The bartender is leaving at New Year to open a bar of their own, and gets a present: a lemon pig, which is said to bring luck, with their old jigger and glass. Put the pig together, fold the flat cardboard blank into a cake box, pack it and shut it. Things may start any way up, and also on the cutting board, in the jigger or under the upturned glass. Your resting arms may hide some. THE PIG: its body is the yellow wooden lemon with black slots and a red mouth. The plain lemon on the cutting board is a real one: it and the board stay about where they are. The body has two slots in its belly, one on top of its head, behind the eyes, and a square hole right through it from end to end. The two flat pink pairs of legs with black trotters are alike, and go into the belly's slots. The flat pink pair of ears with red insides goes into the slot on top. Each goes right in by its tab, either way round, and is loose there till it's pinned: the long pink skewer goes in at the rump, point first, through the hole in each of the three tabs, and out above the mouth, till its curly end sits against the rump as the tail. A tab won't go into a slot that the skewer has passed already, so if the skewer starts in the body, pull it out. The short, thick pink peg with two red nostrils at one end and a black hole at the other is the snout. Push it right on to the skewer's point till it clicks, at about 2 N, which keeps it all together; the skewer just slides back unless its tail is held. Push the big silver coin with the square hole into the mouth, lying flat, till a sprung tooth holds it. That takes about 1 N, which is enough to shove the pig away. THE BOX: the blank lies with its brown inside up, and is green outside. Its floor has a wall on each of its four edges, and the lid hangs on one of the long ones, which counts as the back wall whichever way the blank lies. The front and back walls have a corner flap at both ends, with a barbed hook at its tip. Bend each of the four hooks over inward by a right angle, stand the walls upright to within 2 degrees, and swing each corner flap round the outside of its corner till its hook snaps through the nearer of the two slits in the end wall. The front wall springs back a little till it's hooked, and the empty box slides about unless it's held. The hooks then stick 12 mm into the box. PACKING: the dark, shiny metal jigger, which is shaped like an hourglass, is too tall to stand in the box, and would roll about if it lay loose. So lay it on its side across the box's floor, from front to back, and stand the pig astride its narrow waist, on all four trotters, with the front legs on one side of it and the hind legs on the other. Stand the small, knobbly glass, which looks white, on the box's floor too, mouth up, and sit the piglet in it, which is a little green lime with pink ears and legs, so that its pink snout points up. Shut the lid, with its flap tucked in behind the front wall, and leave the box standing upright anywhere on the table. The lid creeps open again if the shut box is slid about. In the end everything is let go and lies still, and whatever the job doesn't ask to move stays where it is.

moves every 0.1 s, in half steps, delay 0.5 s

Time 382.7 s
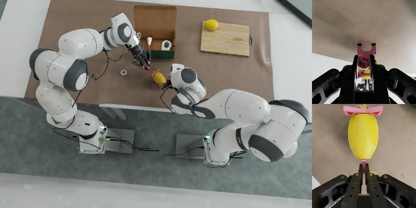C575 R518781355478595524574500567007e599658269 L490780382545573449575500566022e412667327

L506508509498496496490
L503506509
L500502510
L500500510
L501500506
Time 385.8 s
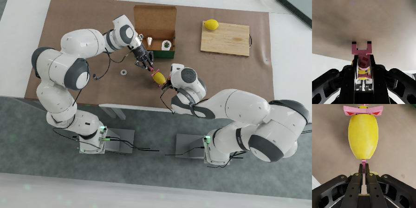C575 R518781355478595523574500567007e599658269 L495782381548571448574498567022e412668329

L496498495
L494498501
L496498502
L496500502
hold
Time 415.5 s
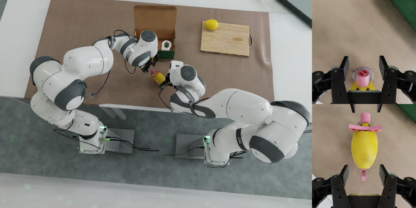C575 R514775358476594526574500567069e599658268 L492783384500600501574499567056e414662312

R476538517 L469420525490492469484
R482524512 L475436515493494476486
R484522513 L468438522490492472500
R484522513 L468438529488490468500
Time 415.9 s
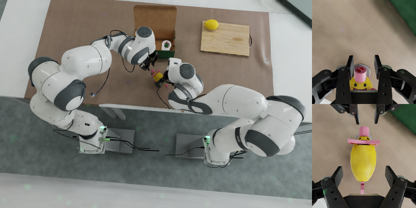C575 R510776363473592529574501567080e596658273 L493780385508600497573496568036e413662311

R486516510 L462438542484490460500
R488510507 L454440553482490459500
R488504504 L452446564483490457500
R491500503 L454454568482490456500
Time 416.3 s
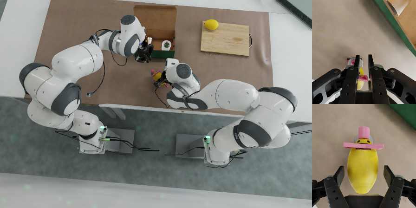C575 R508782366473592528574501567077e591658280 L490769391525597493569488572018e409660306

R492498502 L470472547486492471500
R492498502 L473484554484494470500
R493500503 L475488561484492467500
R494500501 L481496552485494473500
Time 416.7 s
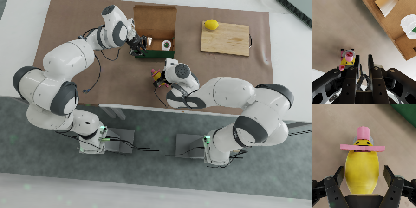C575 R508785367473592528574501567077e589659283 L485760398546588488561479576018e406660304

L472498563484494470500
L469496571482494466500
L475498558483496472500
L468498568483494469500
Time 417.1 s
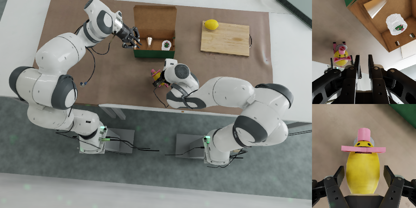C575 R507784367473592528574501567077e589659284 L479753406563577486552472580018e404660308

L466496574482494466500
L474498560485496473500
L467500567484496470500
L465496573482494466500
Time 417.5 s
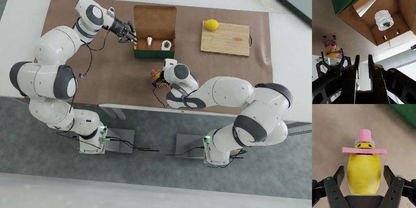C575 R506785367473592529575501567077e589659284 L474750414575564485544468584018e403662315

L473500561483496472500
L467500567483496469500
L465498573480494465500
L473500561483496472500
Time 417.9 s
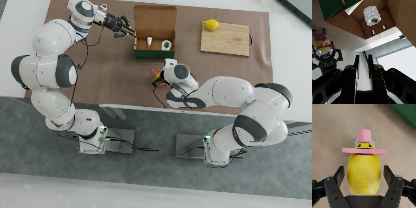C575 R506785367473592529575501567077e589659284 L469747424585549484536467587018e400665325

L467500567483496469500
L463498572482496466500
L472498558484496470500
L468500561483496469500
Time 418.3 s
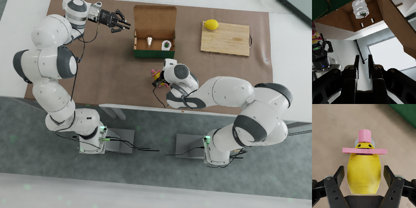C575 R506785367473592529575501567077e589659284 L464744433593533485526467590018e397670335

L469498559481498470500
L473494557481498470500
L481500543482500480500
L487500537482500483500
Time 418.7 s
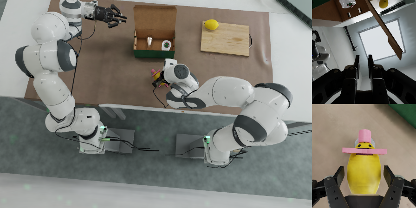C575 R506785367473592529575501567077e589659284 L459741442598516488517468593018e394676344

L491496530482502483500
L492494529483502486500
L492496526483502486500
L491500523483502489500
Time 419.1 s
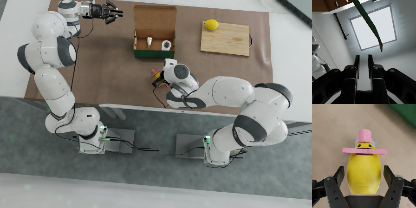C575 R506785367473592529575501567077e589659284 L453738450600500491509469595018e390682351

L494502520483502489500
L495502518483502489500
L495502518483502489500
L494504515485502490500
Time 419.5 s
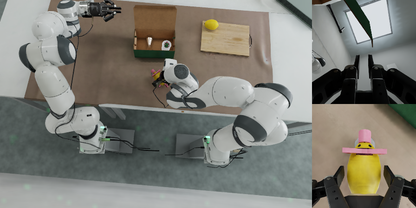C575 R506785367473592529575501567077e589659284 L451736455599492492505470595018e388686354

L497508512486504493500
L500510507486504495500
L501510506488504497500
L502510504487504498500
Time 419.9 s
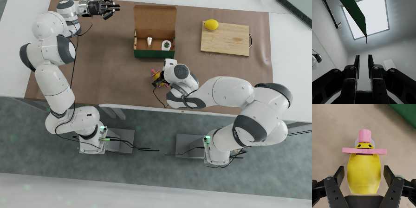C575 R506785367473592529575501567077e589659284 L450735457599487493503472596018e387688356

L503510502487504498500
L503512502489504498500
L502510501494504498500
L500508500
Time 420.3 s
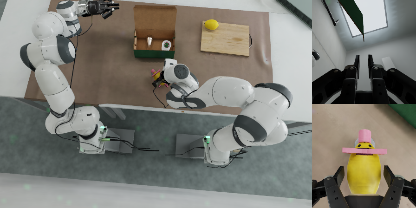C575 R506785367473592529575501567077e589659284 L449734459599485494502473596018e386690357

hold
hold
hold
L501500496
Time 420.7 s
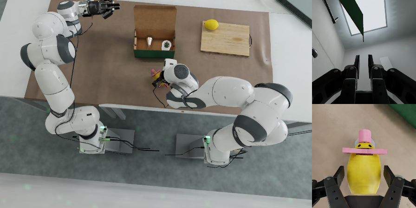C575 R506785367473592529575501567077e589659284 L449735459598483494502477597018e386691358

L501500496
L502502494
L501502496
L501502496
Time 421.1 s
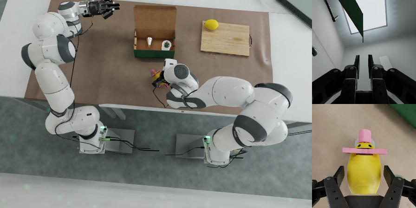C575 R506785367473592529575501567077e589659284 L449735460598482493503478598018e385692359

hold
hold
hold
hold
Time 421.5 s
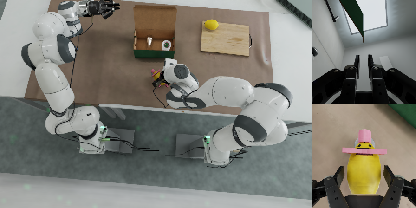C575 R506785367473592529575501567077e589659284 L449735460598482493503478598018e385692359

R500500500500500500460
R500500500500500500460
R500500500500500500460
R500500500500500500460
R500500500500500500460
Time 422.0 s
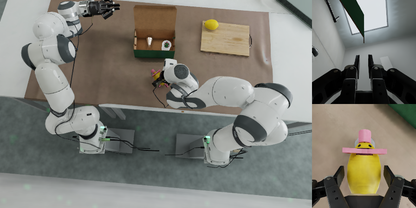C575 R506785367473592529575501567077e589659284 L449736459598483492504478598018e385692359

R500500500500500500460
hold
hold
hold
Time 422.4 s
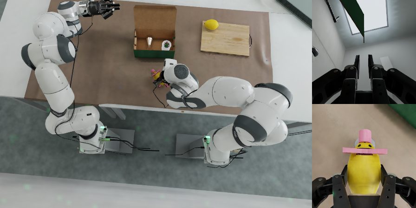C575 R506785367473592529575501567059e589659284 L449735459598483492504478597018e385692359

hold
R502470501
R502440501
R503440499
R501448498
R499424509500486500490
R494398523500474500490
R487374547497462501490
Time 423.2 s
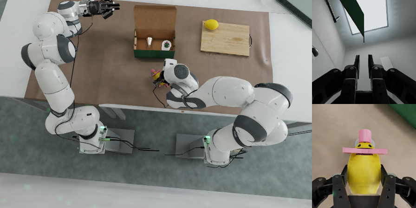C575 R506784367473592529575501566059e589659284 L449735459598483492504478597018e385692359

R480360561499456502490
R473384571498456503490
R467416577496460502490
R463446579496462502490
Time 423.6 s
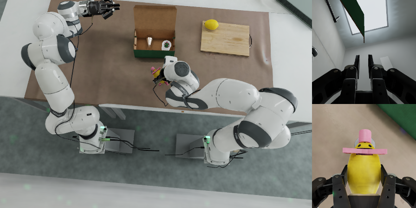C575 R506776368473592529573500568059e592658279 L449735459598483492504478598018e385692359

R455474588493464503490
R449492596493466503490
R446502601493466503490
R445506605493466503490
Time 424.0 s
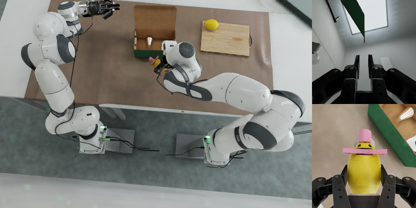C575 R505758378469592524558498581059e596658278 L449735459598483492504478598018e385692359

R445506605495466504490
R448504608495468504490
R451504607494468505490
R453504608494468505490
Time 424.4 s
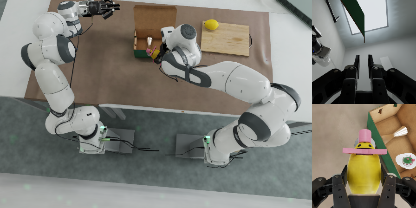C575 R503751389466592519544498590059e593659285 L449735459598483493504478598018e385692358

R453504611494468505490
R453512611494468505490
R452520610495468507490
R453524601494470508490
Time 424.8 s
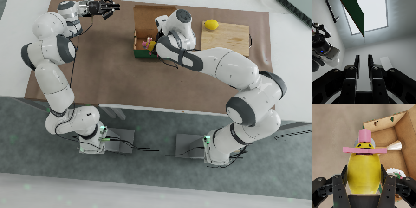C575 R498752403465593513530498595059e585663298 L449735459598483493504478598018e385692358

R459542574494478508490
R466552547494484508490
R470554526494490508490
R476536510496492509490
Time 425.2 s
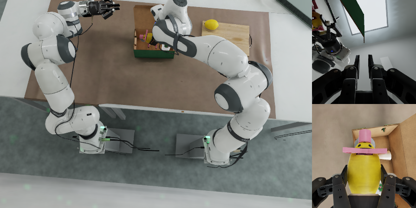C575 R495752417464593507516499599059e579669311 L449735459598483493503478597018e385692358

R478526507496494509490
R481520506498496511490
R481520506498496511490
R483524508498496511490
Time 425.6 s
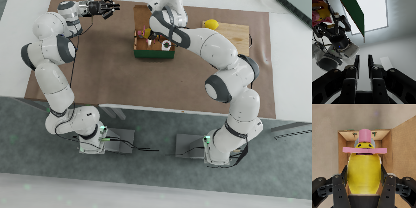C575 R492759427465593503507499600059e574678322 L449735459598483493503478597018e385692358

R484526506498496511490
R484526506498496511490
R485526504498496511490
R486524503498496511490
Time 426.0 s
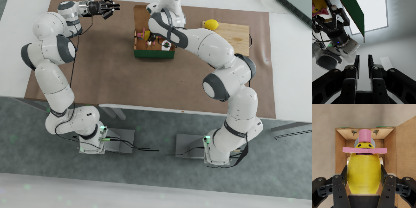C575 R491764427465594502506500600059e573680324 L449735459598483493503478597018e385692358

R486518503498498511490
R487512501498498511490
R487506501498498511490
R488504499498496511490
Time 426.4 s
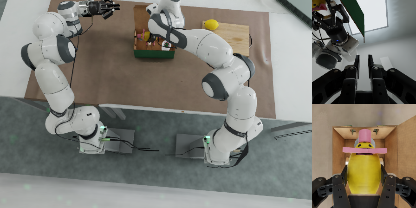C575 R491767428465594501505500600059e572681325 L449735459598483493503478597018e385692358

R488504499498496511490
R488504499498496511490
R492506502499498509490
R494506501
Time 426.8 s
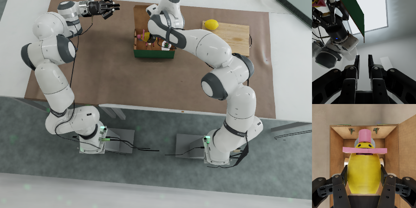C575 R490769428465594501505500600059e572682326 L449735459598483493503478597018e385692358

R496506499
R497502498
hold
hold
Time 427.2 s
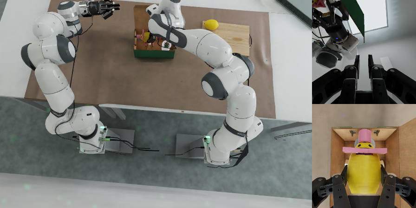C575 R489768428462593500504501600059e572682326 L449735459598483493503478597018e385692358

hold
hold
R501518498503498499490
R500536500503496499490
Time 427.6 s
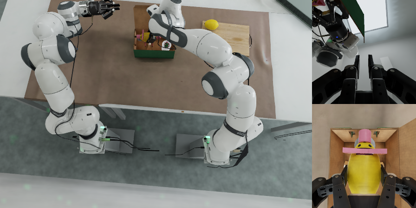C575 R489769429460592500504502600059e573682327 L449735459598483493503478597018e385692358

R498550499503494499490
R498556499503494499490
R496546502
R498538503
R499528502
R499524502
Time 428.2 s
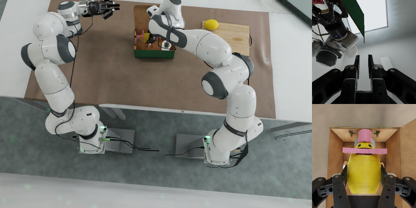C575 R489771428460592501503500600059e573683327 L449735459598483493503478597018e385692358

R499516502
R497516501
R497516501
R499520502
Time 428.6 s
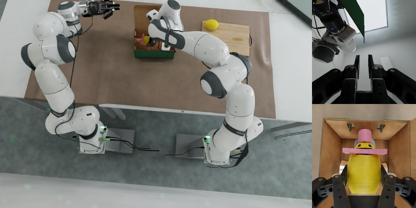C575 R489779428461592501501499600059e572684328 L449735459598483493503478597018e385692358

R499522502
R499516502
R499510502
R499504502
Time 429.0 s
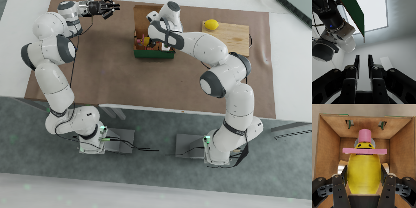C575 R489781428461592501501499600059e571685329 L449735459598483493503478597018e385692358

hold
hold
hold
hold
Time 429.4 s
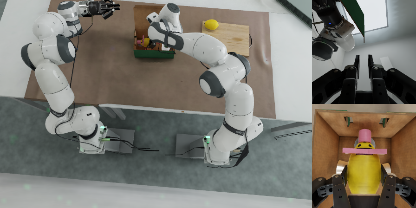C575 R489783428461592501501499600059e571686329 L449735459598483493503478597018e385692358

hold
hold
hold
hold
hold
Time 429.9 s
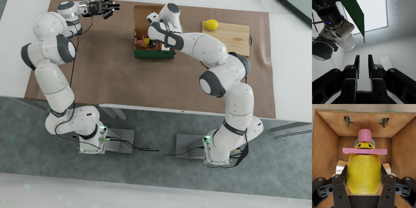C575 R489784428460592501500499600059e571686330 L449735459598483493503478597018e385692358

R499504502
R499506502
R499506502
R499506502
R499506502500500500514
R500506500500500500509
R500506500500500500509
R500504500
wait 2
R500496500
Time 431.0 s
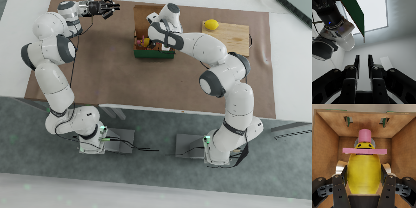C575 R488784428460592501500499600062e571686330 L449735459598483493503478597018e385692358

R500496500
hold
hold
hold
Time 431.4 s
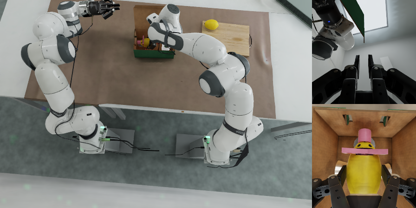C575 R488785428460592501500499600068e571686330 L449735459598483493503478597018e385692358

hold
R512472501
R522446500
R534422496
R543408490
R548400487
R550402483
R542428480
R557456469 L514496500
R575478457 L528494498
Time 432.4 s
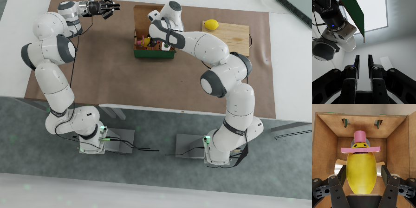C575 R490779430459591502501498600068e573684329 L449735459598483493503478597018e385692358

R593490445496498495500 L541492497
R580496446 L536492498
R585490439 L539490495
R587488436 L538488494
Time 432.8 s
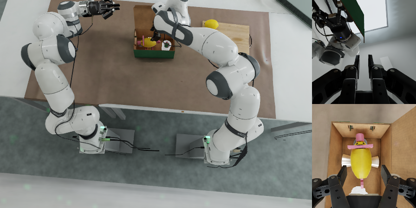C575 R495764430458591502501498600068e577679325 L449735459598483493503478597018e385692359

R595486432 L543486493
R579488440 L534486492
R583486438 L537486492
R587486436 L537486492
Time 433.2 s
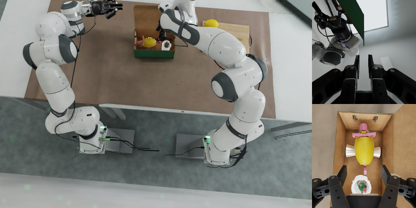C575 R505762428459591502500498600068e581674320 L454735459598483492504478597018e387692359

R597486433 L542486492
R581490442 L534486492
R582488440 L534486492
R586486438 L532486493
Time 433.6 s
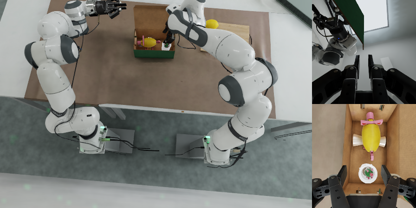C575 R515760422459591502500498600068e586669314 L460734459598483492504478597018e389691359

R594486433 L534486492
R578488442 L527488492
R581486439 L527488492
R582484437 L527488492
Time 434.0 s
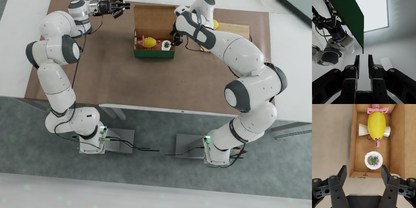C575 R525758418460591502500498600068e590665307 L465733459598483492504478598018e391690358

R591484431 L529488493
R574486441 L523488494
R576484438 L516490494
R579484438 L508490496
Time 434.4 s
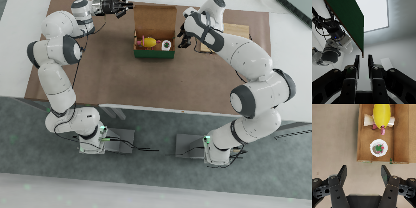C575 R536756413460592502500498600068e593662300 L469733458598483492504478598018e393690358

R589484433 L503492495
R574488441 L502492497
R578486439 L502492497
R579486438 L501492496
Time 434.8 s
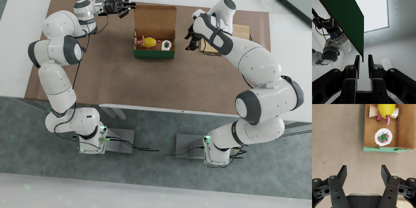C575 R547754408460592502499498600068e596660293 L473732458598483492504478598018e394689358

R586486435 L499492494
R574490441 L495494497
R570490444 L494498498
R560494447 L494500501
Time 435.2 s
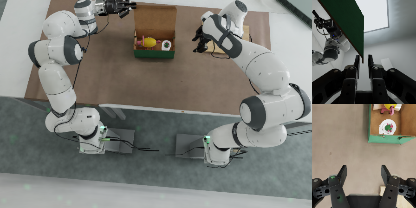C575 R557752403460592502500498600068e599659287 L474732458598483492504478598018e394689357

R558496450
R554498452
R549498456
R543498459
